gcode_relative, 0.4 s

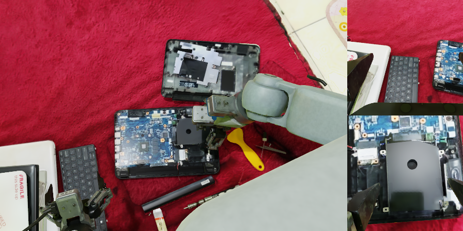R 318 -121 34, 16 39 -91, 92 -39 0, 86. L 302 198 226, 80 -14 -58, -16 -99 1, 101. Camera 101 56 1192, 23 -11 -97, -43 -90 0

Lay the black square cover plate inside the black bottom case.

T1 G91 G1 X3.0 Y5.0 Z-8.9 A-0.1 B0.0 C0.1 S87.3
